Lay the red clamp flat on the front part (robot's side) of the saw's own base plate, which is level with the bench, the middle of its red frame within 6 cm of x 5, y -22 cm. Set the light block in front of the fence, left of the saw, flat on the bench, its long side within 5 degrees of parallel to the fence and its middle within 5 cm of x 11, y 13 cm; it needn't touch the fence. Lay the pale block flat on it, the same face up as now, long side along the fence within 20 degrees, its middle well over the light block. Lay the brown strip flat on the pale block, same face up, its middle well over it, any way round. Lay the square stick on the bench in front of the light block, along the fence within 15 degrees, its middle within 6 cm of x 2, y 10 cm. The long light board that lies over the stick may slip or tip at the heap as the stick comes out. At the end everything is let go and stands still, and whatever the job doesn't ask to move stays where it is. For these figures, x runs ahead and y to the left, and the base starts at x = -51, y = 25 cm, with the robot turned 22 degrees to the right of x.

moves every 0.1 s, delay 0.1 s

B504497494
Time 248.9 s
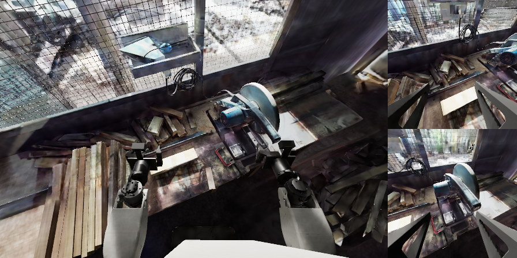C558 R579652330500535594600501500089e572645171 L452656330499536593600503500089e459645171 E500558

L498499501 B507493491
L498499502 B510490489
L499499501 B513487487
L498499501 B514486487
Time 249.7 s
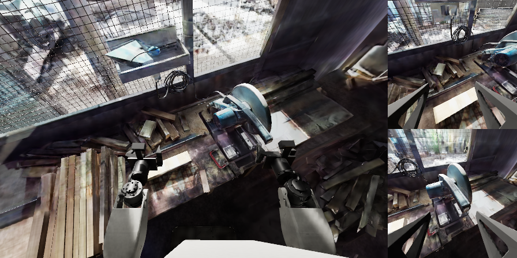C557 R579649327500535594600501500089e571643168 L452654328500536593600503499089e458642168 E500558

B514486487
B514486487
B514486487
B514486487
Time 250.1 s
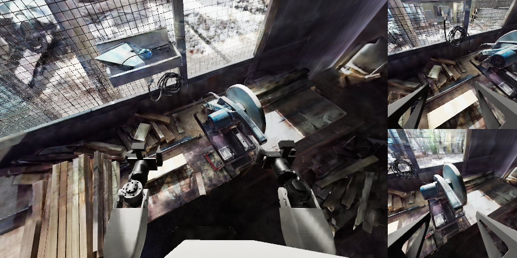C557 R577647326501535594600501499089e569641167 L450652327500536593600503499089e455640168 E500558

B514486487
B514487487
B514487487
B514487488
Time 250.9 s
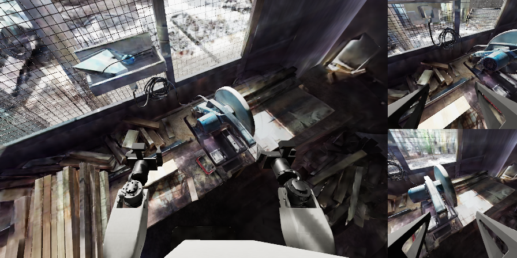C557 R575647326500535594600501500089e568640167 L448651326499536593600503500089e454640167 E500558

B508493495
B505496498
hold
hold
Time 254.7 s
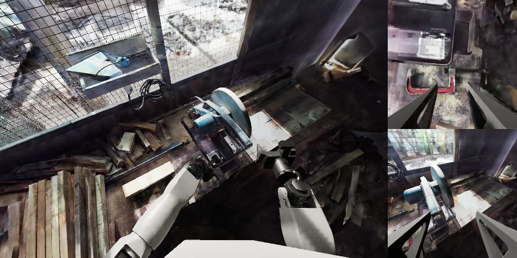C557 R577649325500535594600501500089e571643166 L520725321538589527559500419056e446650216 E500558

hold
L500505500
L500510500500499500500
L500514500
L500517499500498500500
L499515500
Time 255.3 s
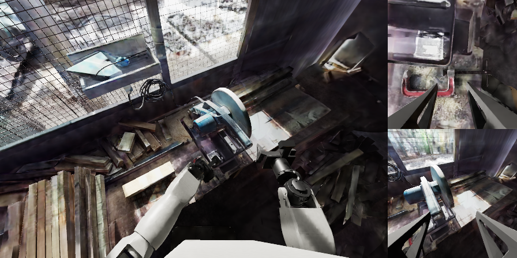C557 R577649325500535594600501500089e571643166 L521728321538588528559500419056e448651216 E500558

L500513499
L501510500
L500509501
L500509501
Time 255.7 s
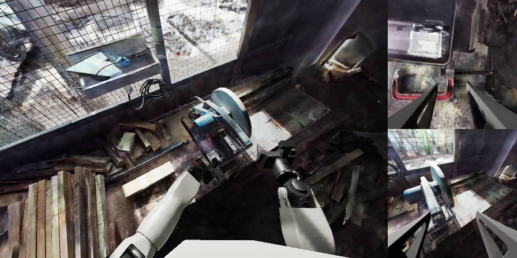C557 R577649325500535594600501500089e571643166 L521733321538588528560500420056e450651216 E500558

L500509501e509501500
L500508501e509501500
L501506501
L501504500
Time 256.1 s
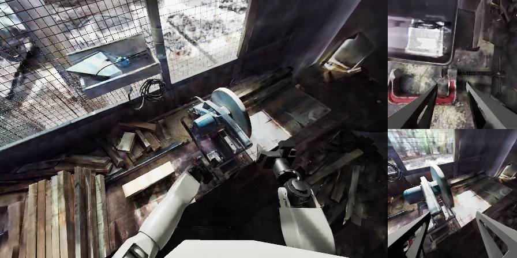C557 R577649325500535594600501500089e571643166 L521736322538588528560500420056e452651216 E500558

L499503500
L499501501500500500460
L500500501500500500460
L500500501500500500460
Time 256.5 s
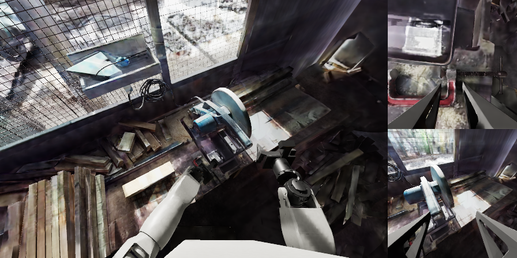C557 R577649325500535594600501500089e571643166 L521737321538588528560500420031e453651216 E500558

L500501500499500500480
L500501499499500500485
L500501499500500500485
L500501499500500500485
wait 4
L500493500
L500485501
L507481514500502500490
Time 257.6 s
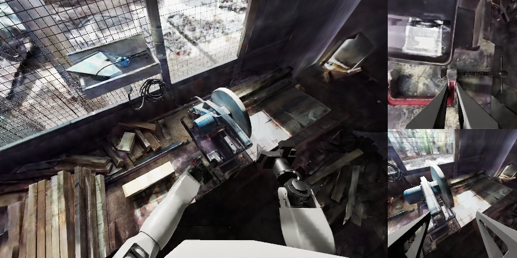C557 R577649325500535594600501500089e571643166 L521737321538588528560500420016e453651216 E500558

L514477532502504500490
L520480553503504500490
L527480570504504499490
L530483568504505499490
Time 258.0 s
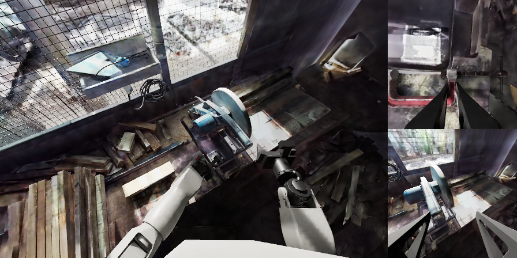C557 R577649325500535594600501500089e571643166 L525735327537590522557496418016e455650225 E500558

L530485561504505499490
L525491550503504499490
L520494541503504499490
L513500528502503499490
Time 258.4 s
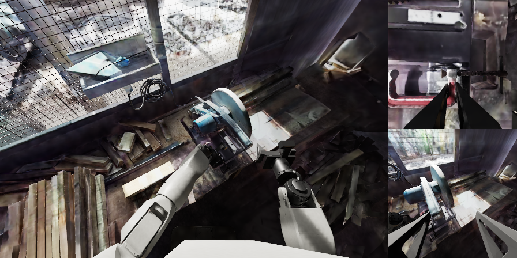C557 R577649325500535594600501500089e571643166 L534735346539590521552497414016e465646244 E500558

L508505518
L505504510
L505502507
L502502504
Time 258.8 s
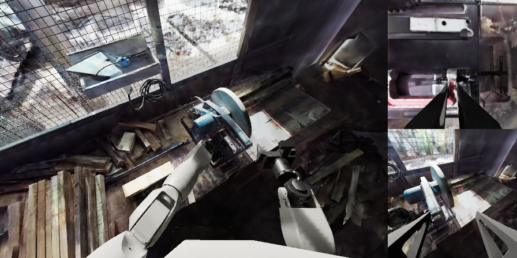C557 R577649325500535594600501500089e571643166 L536737351540589521550498413016e470643252 E500558

L502500504
L500499502501500500516
L499499502501500500516
L499499502501500500514
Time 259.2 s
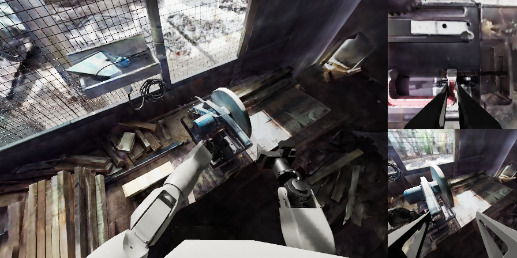C557 R577649325500535594600501500089e571643166 L537737352540589522549499413023e471642252 E500558

L499499502
hold
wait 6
L498490499
L496481498
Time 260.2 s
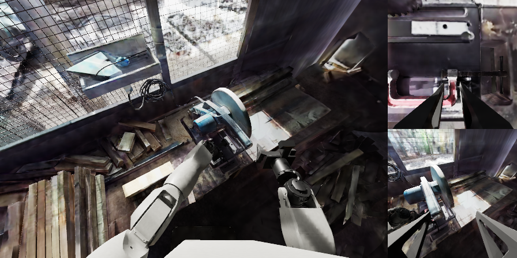C557 R577649325500535594600501500089e571643166 L537736353541589522549499413030e470643252 E500558

L481476487499500502506
L466479475498500503506
L451486462497500505511
L443490457496499506508
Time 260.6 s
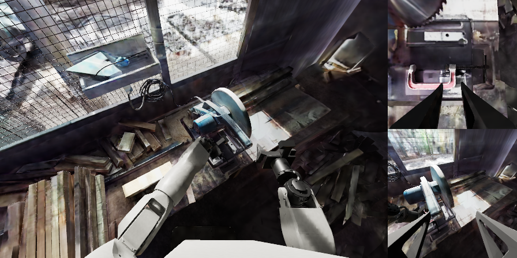C557 R577649325500535594600501500089e571643166 L532723349541589523549500413037e459645245 E500558

L442489456497500506511
L444487458497500505508
L444487462497500505512
L441489464497500505508
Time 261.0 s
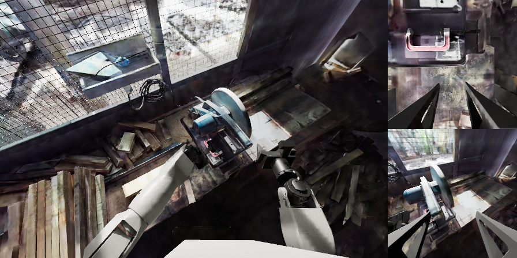C557 R577649325500535594600501500089e571643166 L511718333534592518549499413050e439647231 E500558

L438492468497500506511e455491468
L436494470497500506508e457489469
L436497473497500506512
L437498474496501505508
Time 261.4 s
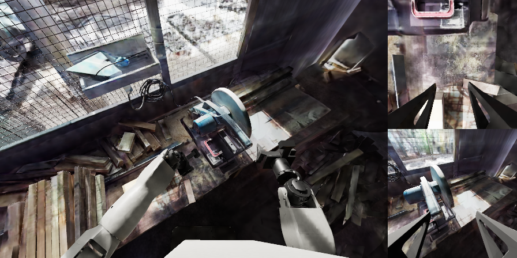C557 R577649325500535594600501500089e571643166 L487714323528595516550500413064e421643220 E500558

L433500480497500505511
L430501485497500506508e465482482
L432503486497500505511
L435506486497500505508
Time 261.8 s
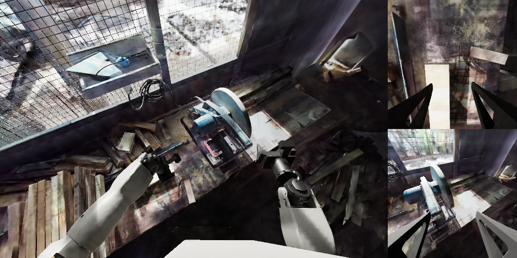C557 R577649325500535594600501500089e571643166 L464713316522597512550499413076e407637214 E500558

L443508485497501504510
L446508488497501504506
L459513492497500503505
L472516493498500502500
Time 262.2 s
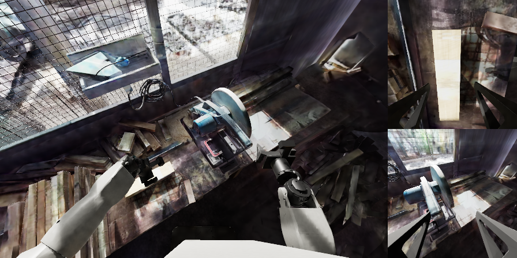C557 R577649325500535594600501500089e571643166 L440715313517598510549500413088e397630210 E500558

L488516496e506505496
L497514496e510508496
L503509497
L504504497
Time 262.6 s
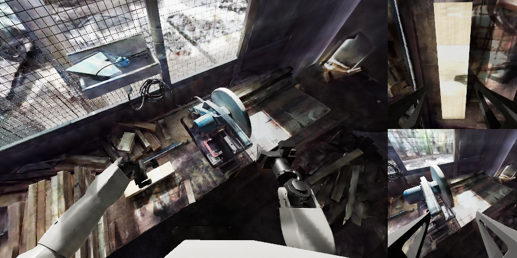C557 R577649325500535594600501500089e571643166 L433720312515599509549500413089e397630209 E500558

L502502498
L501501498
hold
L501505500
L501509501
L502512502
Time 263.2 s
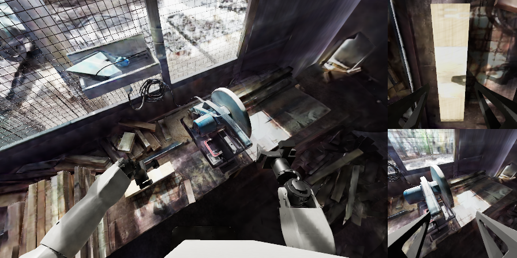C557 R577649325500535594600501500089e571643166 L434721311515598508549500413089e398631208 E500558

L502514502
L501512502
L501509504
L501508503
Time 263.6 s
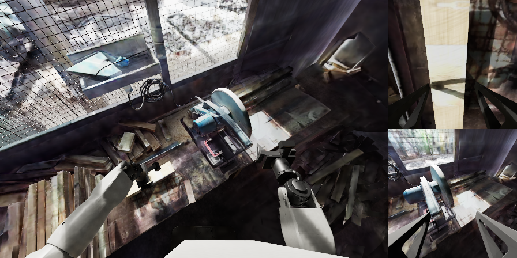C557 R577649325500535594600501500089e571643166 L435727310516598507549498413089e400633209 E500558

L501509502
L501510502e510507500
L501510502e511507501
L503509501
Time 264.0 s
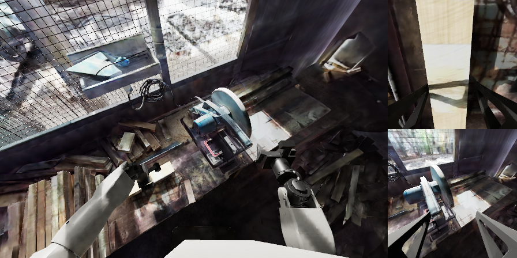C557 R577649325500535594600501500089e571643166 L434730310515599507549499413089e402634209 E500558

L501507501
L500504501
L501502502
L502501503500499500460
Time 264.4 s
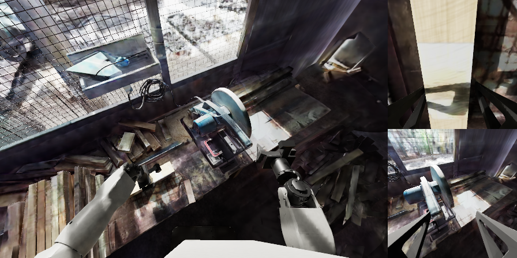C557 R577649325500535594600501500089e571643166 L434733310516599507549498413089e404635209 E500558

L501500502500499500460
L502500500500500500460
L502500500500500500460
L502500500500500500460
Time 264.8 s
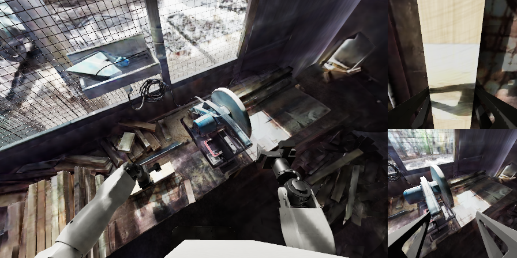C557 R577649325500535594600501500089e571643166 L434733311515599508549500413070e405635210 E500558

L502500500500500500460
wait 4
L501494500
L501488500
L506481510
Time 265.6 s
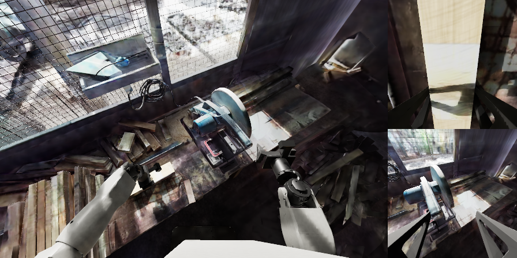C557 R577649325500535594600501500089e571643166 L434733311514599508550500413070e405635210 E500558

L510476522
L516478542
L524480556504500500490
L527487556504499499490
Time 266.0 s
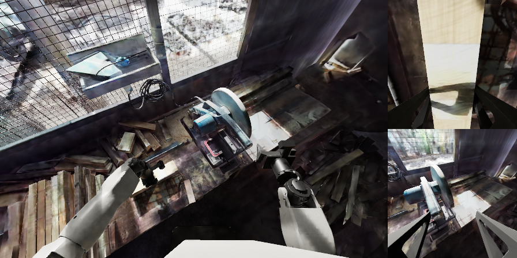C557 R577649325500535594600501500089e571643166 L440729315514599504550497413070e406636214 E500558

L529491548503500498490
L520498537
L514501531e524508523
L506504522e520507514
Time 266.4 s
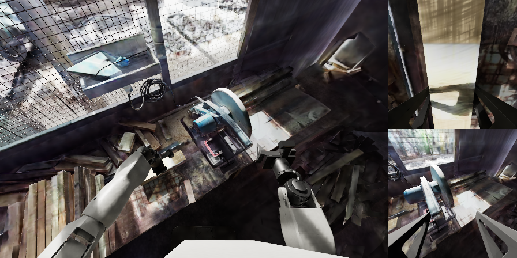C557 R577649325500535594600501500089e571643166 L451729329515599505550497413070e415640227 E500558

L503506515
L503505508
L499502507
L497498507
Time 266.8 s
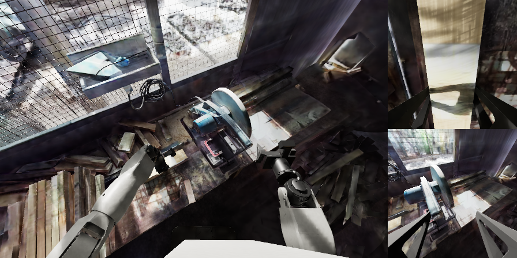C557 R577649325500535594600501500089e571643166 L452733332515599506550497413070e420642230 E500558

L497499507
L497498507502500500514
L498497507502500500513
L498497507502500500512
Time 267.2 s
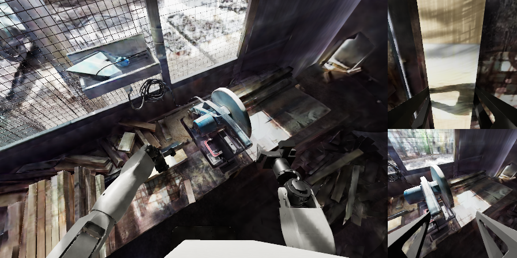C557 R577649325500535594600501500089e571643166 L452733333515599506550498413075e421642230 E500558

L497497505
L497499502
L497500501
L498500501
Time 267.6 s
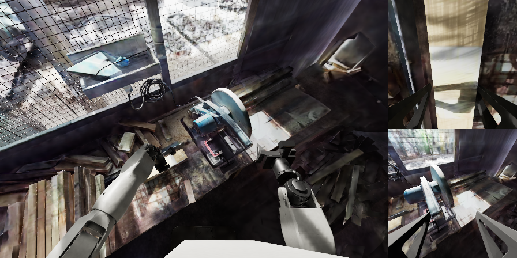C557 R577649325500535594600501500089e571643166 L452732334515599507550499413081e421642231 E500558

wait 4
L500489500
L500478500
L487472506501495500500
L474473512503489499500
L463479517504484499500
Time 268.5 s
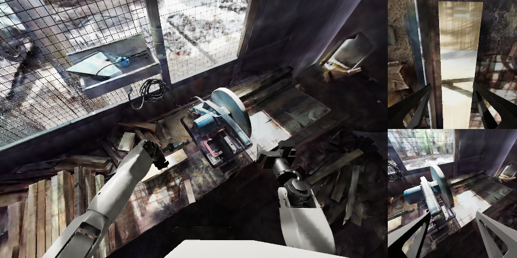C557 R577649325500535594600501500089e571643166 L451722338516598511553500415082e418641230 E500558

L458486517504482499500
L460493513503481498500e512507494
L462495514503481497500e517508497
L468496516504481496505
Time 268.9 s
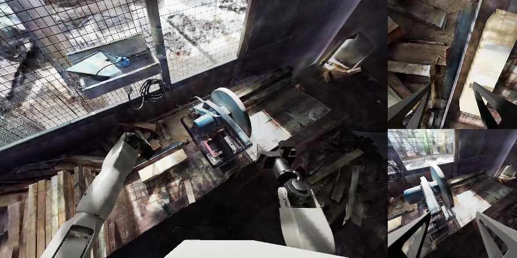C557 R577649325500535594600501500089e571643166 L431713348513596523574506433082e418641229 E500558

L470495516504482496505
L466493518504481497505
L463493520504481497500
L464493521504481496500
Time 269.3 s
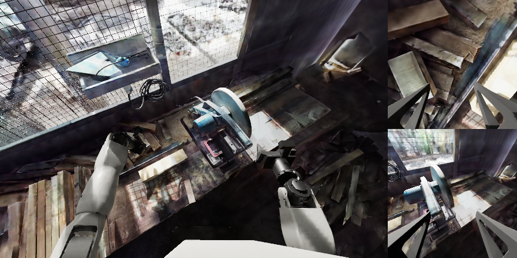C557 R577649325500535594600501500089e571643166 L417711354509594532588507453086e423642230 E500558

L466491524505481496500e524502523
L470494521505483497500e524501524
L477499519504485497500
L489507514502490496500
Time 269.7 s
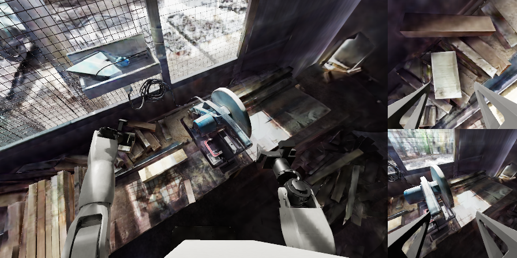C557 R577649325500535594600501500089e571643166 L397707364501591542598507482087e430643239 E500558

L490512510501492497500
L497513505501496498500
L503513502
L506509500
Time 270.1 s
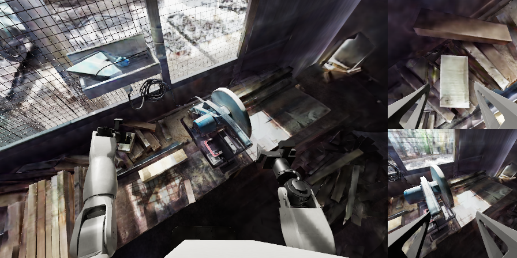C557 R577649325500535594600501500089e571643166 L392710368499590544600505492087e434642245 E500558

L505506499e507501503
L503503499e506501502
L505502501
L505501501
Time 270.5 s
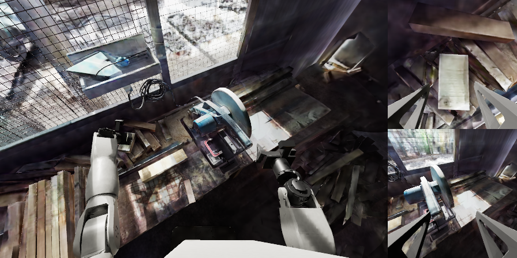C557 R577649325500535594600501500089e571643166 L392712367499590543600505493087e435642246 E500558

L504501500
L502501499
L501501499
hold
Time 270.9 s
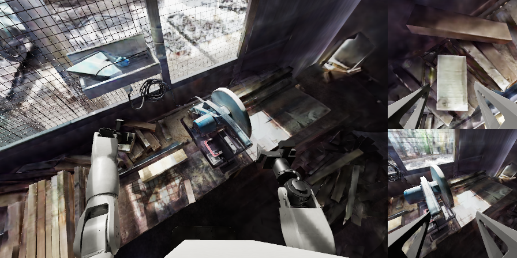C557 R577649325500535594600501500089e571643166 L393712368500590544600504492087e436642246 E500558

hold
L500505501
L500508502
L499511503
L499511503
L499510503
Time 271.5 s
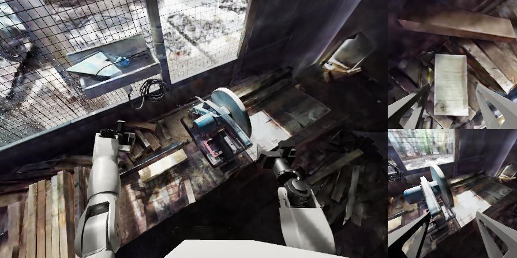C557 R577649325500535594600501500089e571643166 L393715368500590543600504492087e436641248 E500558

L499509502
L499508501
L498508500
L498508500e506499506
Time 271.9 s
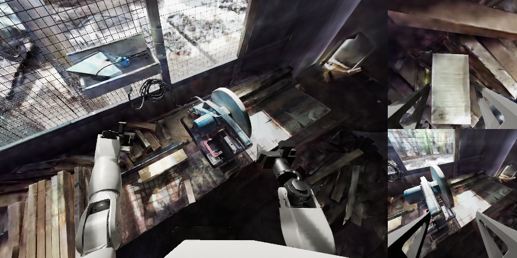C557 R577649325500535594600501500089e571643166 L393719368500590543600504491087e437641249 E500558

L498509500e506499507
L502507501
L503506502
L500504501
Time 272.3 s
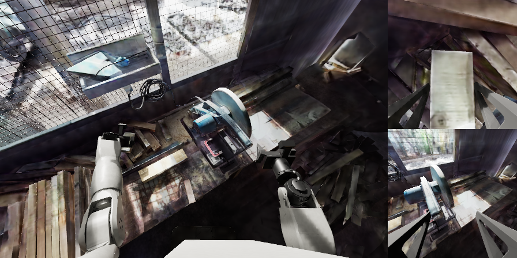C557 R577649325500535594600501500089e571643166 L392722368500590543600504492087e438641251 E500558

L499502501
L499500501500500501460
L499499502500500501460
L499499502500500500460
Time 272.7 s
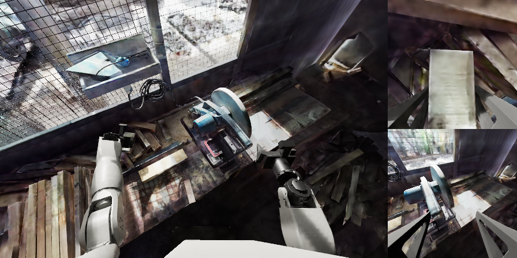C557 R577649325500535594600501500089e571643166 L392723368500590543600504492073e438640251 E500558

L499499501500500500460
L499499501500500500460
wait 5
L500491500
L500483500
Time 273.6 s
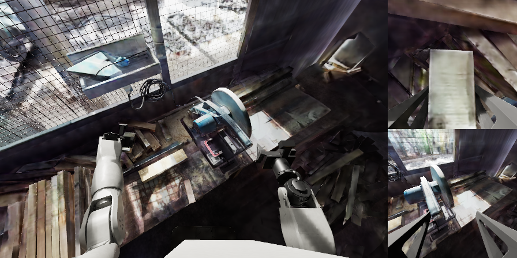C557 R577649325500535594600501500089e571643166 L393723368500590543600504492073e438640251 E500558

L506472496501503500490
L510466492501506501490
L524475483501513500490
L533489474501518500490
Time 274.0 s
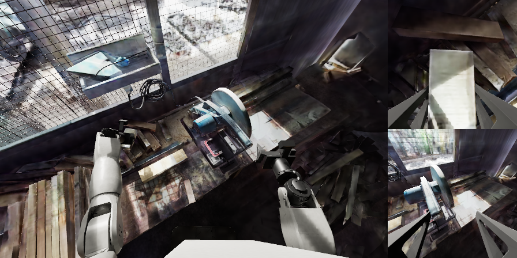C557 R577649325500535594600501500089e571643166 L398711368505590544599502485073e437643245 E500558

L538502466500520499490
L539507465500520500490e497509461
L538508467501520500490e498507466
L540506470501520499490
